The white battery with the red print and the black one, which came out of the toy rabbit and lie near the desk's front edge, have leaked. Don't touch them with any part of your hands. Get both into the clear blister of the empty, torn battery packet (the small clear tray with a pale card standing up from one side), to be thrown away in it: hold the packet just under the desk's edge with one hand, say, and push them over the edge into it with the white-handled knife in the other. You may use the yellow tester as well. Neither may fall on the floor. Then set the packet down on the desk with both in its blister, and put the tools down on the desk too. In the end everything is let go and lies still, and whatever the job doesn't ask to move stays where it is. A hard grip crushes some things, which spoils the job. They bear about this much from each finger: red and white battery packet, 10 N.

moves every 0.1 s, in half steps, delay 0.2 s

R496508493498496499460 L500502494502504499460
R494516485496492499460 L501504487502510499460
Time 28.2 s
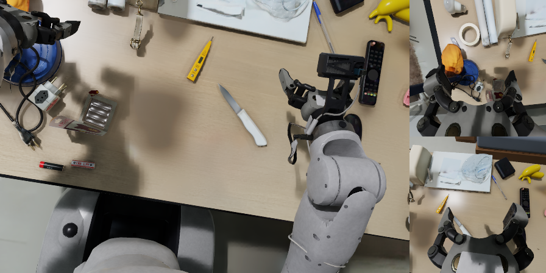C600 R582670281506560580600497494121e570663160 L458665303519584552595498468121e394636216

R490532470489482497460 L499512473504520499460e457472470
R486544456484476494460 L499516465507528496460e444464455
R486550450480474495465 L494522456508532498460
R484552448480474495479 L494522456508534498461
R495534468488486495493 L494514471504520499477
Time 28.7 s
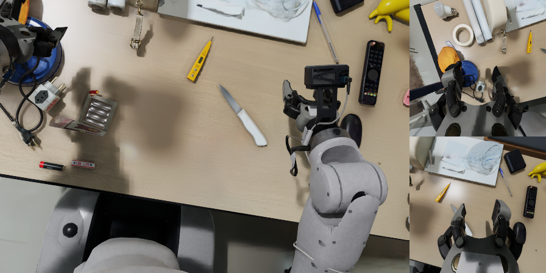C600 R578676274496566575599495509058e574662155 L460666298530580551588497452055e387632210

R492538465486484495500 L494516471504518499490
R486546456484476496500 L500514463507530496500
R493534467489484497500 L494516471504518499500
R493536467486484495500e535484484 L493516473504518499500
R486546456482476495500e543480484 L500516463507530496500
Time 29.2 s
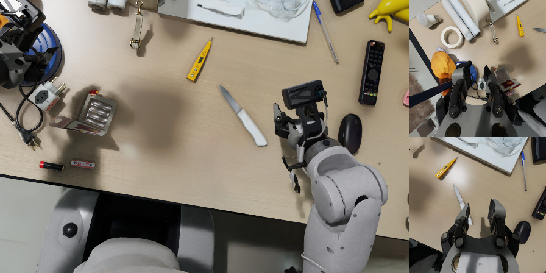C600 R575687264485576563596494529044e580659150 L459670288545576547573499432025e378625199

R490538465486482495500 L494514472504520499500
R490536465487482497500 L493516473504518499500
R481546455484474496500 L499516465510530497500
R490536465488484495500 L493518473504518501500
R488534466487484497500e534482495 L492518471504518499500
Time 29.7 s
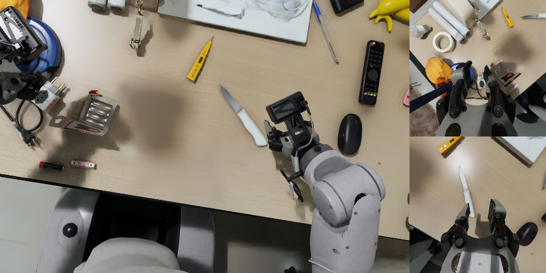C600 R572696255477584550588496547044e587655147 L461673280558571539554502416025e375619193

R484542459484478496500e544478500 L498516463507530496500
R490540463486480495500 L494524456508534498500
R493528473489486497500 L494522456508534498500
R496514487496494499500 L495522454508534498500
R499504496 L495522458508534498500
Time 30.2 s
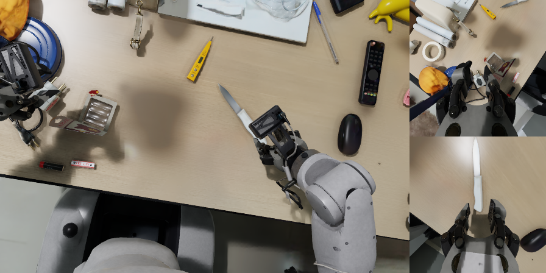C600 R569704247473589537580499560044e594652146 L461677270569567527531507405025e372615190

Re519488503 L497522457507534496500
Re524488506 L497522457509534495500
L497520459509532495500e491470521
L498518463505526496500e488460532
L494516471504522501500
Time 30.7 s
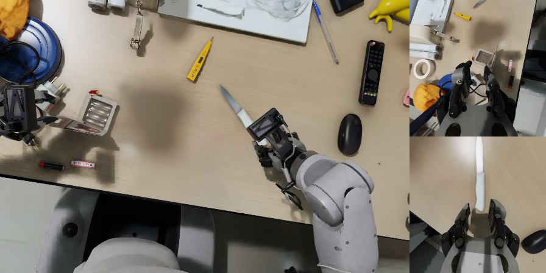C600 R569705246473589537580499560044e596650146 L461681259578562510500515401025e372613190

L498512478504518501500
Re518490505 L499510482504516499500e497482519
Re519490507 L498506486504512499500e496478522
L494508487502510501500
L499506490502510499500
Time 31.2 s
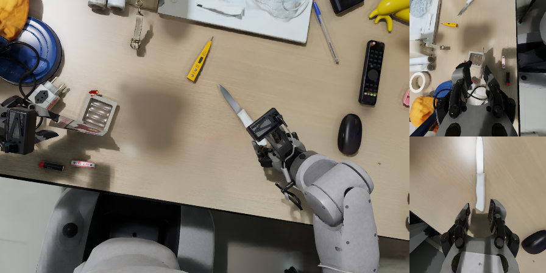C600 R569705246473589537580499560044e597650146 L460684252579561499485519403025e370608195

L500504492502508499500
L500502494502506499500e497488513
L500504492502506499500e498484515
Re514492506 L498504492502508499500
Re514492506 L499502496
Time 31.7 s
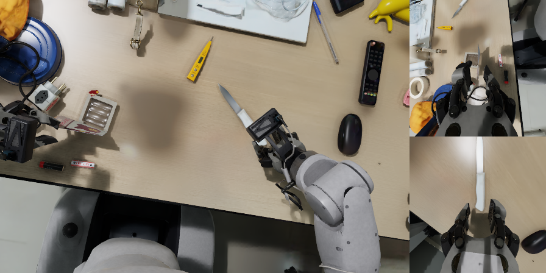C600 R569705246473589537580499560044e599649147 L460685250579561495478521405025e370607197

hold
hold
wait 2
R497514505 L507512502
R495528512 L515522502
R494534510 L524530506501500498500
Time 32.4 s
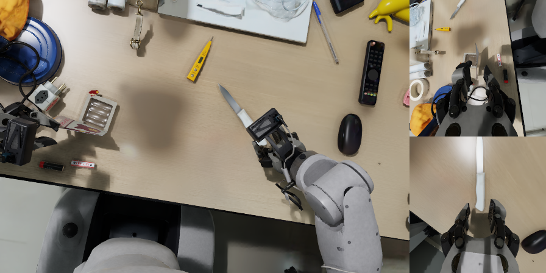C600 R568705247473589537580499560044e600648147 L460686249579561493476521405025e371608197

R496530507 L527532507
R497526505 L525528508501498498500e513528511
R499516502 L516516506e504506515
R498510501 L509514502
R500508500 L509516504
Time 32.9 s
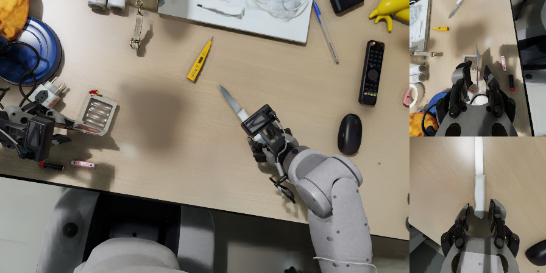C600 R567712249473589537580499560044e598650149 L466693250580560494477522405025e374617197

R500508500 L511516503
R502506499 L509512502
R502506499 L507510502502500499500
R502504499 L505508503e501496512
L505508503e500494515
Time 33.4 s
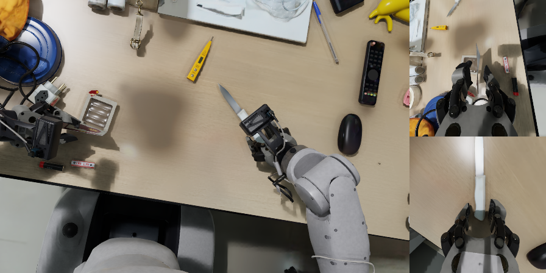C600 R567713249473589537580499560044e598650149 L468696251580560495477523405025e375620199

L502508501
L504508501
L504506501
R500502500500500500460 L501504502500500500482
R500502500500500500460 L501500502500500500482
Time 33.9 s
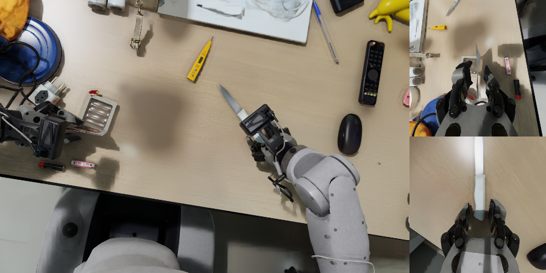C600 R568713249473589537580499560044e598650149 L470698251580559495477523406025e376620200

R500500500500500500469 L501500502500500500490
R500500500500500500473
R500500500500500500473
R500500500500500500473
hold
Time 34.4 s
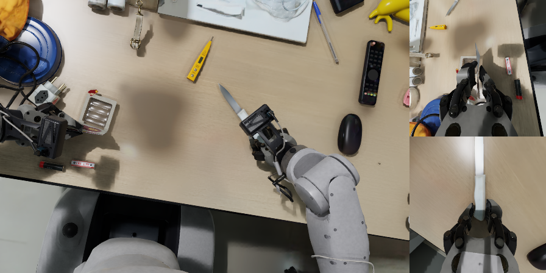C600 R568713249473589537580499560027e598650149 L470698251580559495477523406004e376619200

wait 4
R496492499 L499492496
R489484499 L498484494
R463476494501490502490 L495472481
R439474488501482502490 L491466469
R450482491501486502490 L493476473
R448490492501486502490 L490490465500498500500
R439494488498480501490 L489494451
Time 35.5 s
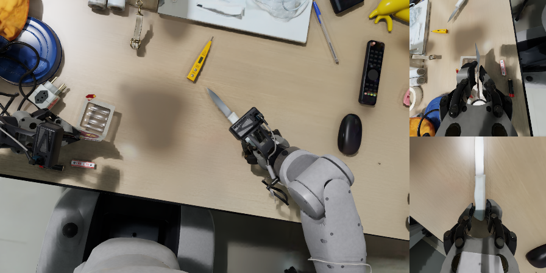C600 R559709247470589534575500566027e597651151 L469693247580559495477523406004e373612199

R423492486499476502490 L484496434497498503500
R448492494501484502490 L489496453
R448494492500484500490 L488500449498498501500
R437496488500480500490 L488500441
R422494486501476502490 L485502423496498501500
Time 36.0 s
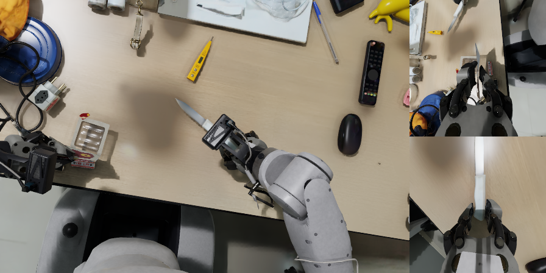C600 R546708244465590527563501577027e595653154 L466691237581559499480525405004e370601199

R446494492501484502490e503502524 L489502445
R446494492501484502490e504502528 L488502443494498502500
R440496487500480500490 L487500439498496501500
R427496485498476501490 L484502426496496501500
R448496492499484502490 L488502443
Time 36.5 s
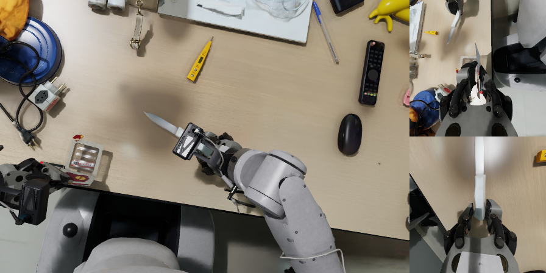C600 R530708240460589520549502587027e593655160 L463691223580559501484524404004e369590202

R446494492501484502490e494504533 L488500443496498501500
R436498487498480501490e493504541 L487498439
R425496485499476502490 L483502424496498501500
R448496494501484502490 L489500447
R448500492501484502490 L490506449496498501500
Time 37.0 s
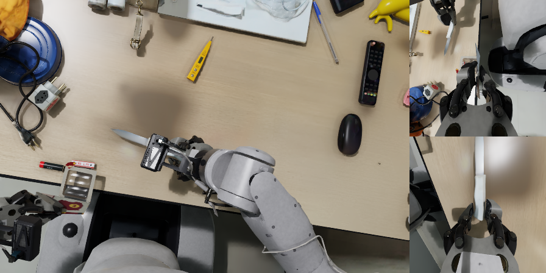C600 R514707237456589512532503595027e589658169 L460691208580560503486524404004e369585204

R439506488498480501490e483504544 L489510447500496500500
R427506485498480501490e481502553 L487512437
R444506493500484500490 L489536451496496501500
R459506495501488502490 L493554469
R476504496501492502490 L498542484
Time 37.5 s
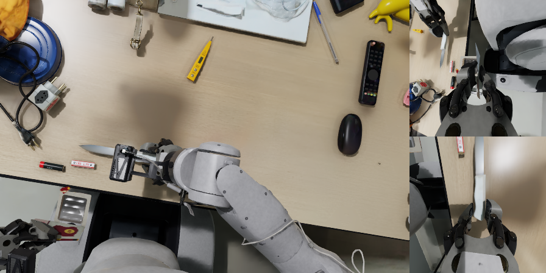C600 R500709234454589504517505598027e585659177 L457695196580560504488522403004e369588202

R489500499e510492522 L498534494
Re517490522 L499534498
R505502503 L501532504
L502526506
L501520504
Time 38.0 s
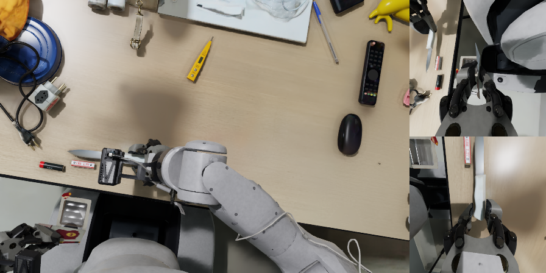C600 R497709234454589503514504599027e584659181 L457705193580560504489521403004e368596195

Re515490517 L501516504
Re518488520 L501512502
R504500501 L501510504
L501510502
L501510502
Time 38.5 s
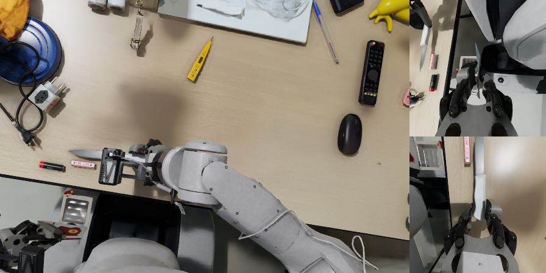C600 R497709234454589503514504599027e586657184 L457710194580560504489521403004e369601192

L501510502
Re514488519 L501506502
Re514490519
R503500503
hold
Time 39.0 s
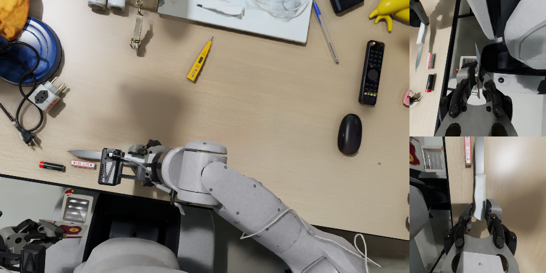C600 R497709234454589502514504599027e587657185 L457712194580560504489522403004e369603191

hold
R499508498 L502500508
R501516496 L504500513
R503522489499498498490 L506500523
R503524481 L509500531
R498516471 L510500535
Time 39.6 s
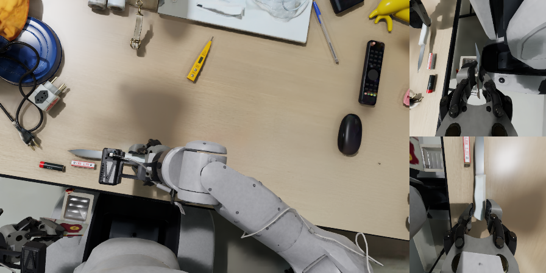C600 R497711233454588503513504599027e588656185 L458712196580560504489521403004e369603191

R497508466 L509500533
R495500474e510496499 L506498521
R497502480e511494501 L504498513
R500500484 L503500510
R497500482 L503500510
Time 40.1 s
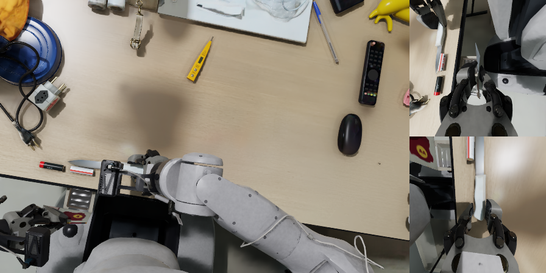C600 R496713227454589502513505599027e589656182 L459712202580560504489522403004e369604191

R498502484 L502500508
R499502488 L502500506
R499502488
R499502488
R500502485
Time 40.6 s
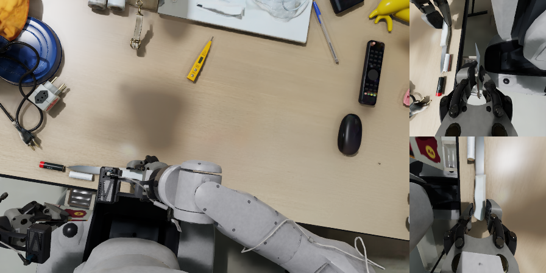C600 R496713224454589502513504599027e590656181 L460712203580560504489522403004e369605191

R499502490
R500502494
R499500496
hold
hold
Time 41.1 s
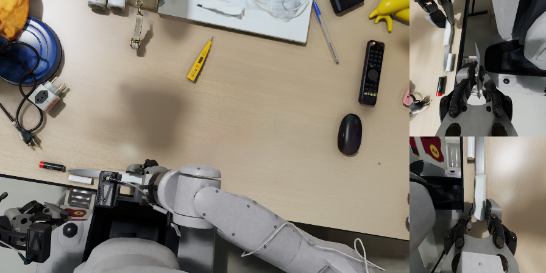C600 R496713223454589502513504599027e590656180 L460712203580560504489522403004e369605191

hold
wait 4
R499500498 L498500501
R499500496
R500500492 L496500499
R499500490 L496500499
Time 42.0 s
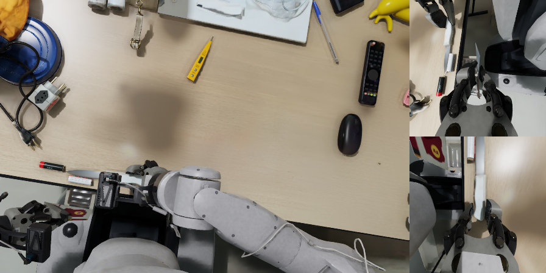C600 R495713222454589502513504599027e590656180 L460712203580560505489522403004e369605191

R498500492 L496502499
L496502499
hold
hold
hold
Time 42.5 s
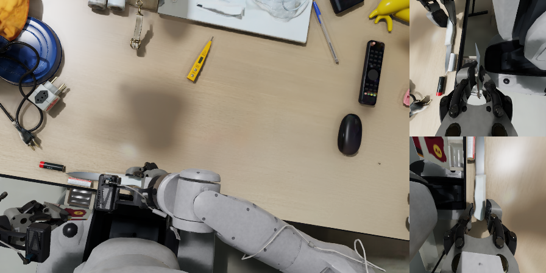C600 R495713221454589502513504599027e591656180 L460712203580560505489522403004e369605191

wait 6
R501500496
R500500492
R498502486
R498502486
R500502484500498500490
R501500489
